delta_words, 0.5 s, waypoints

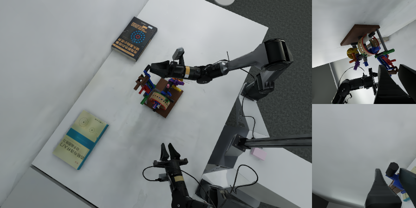R -13 599 316, -98 -17 5, -17 98 11, 33. L 44 699 -3, -21 47 86, -93 -36 -3, 27. Camera 876, 0 97 26, 100 0 0

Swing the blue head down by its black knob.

R left 17 down 5 near 2 tipright 1 close 1 L right 0 close 1
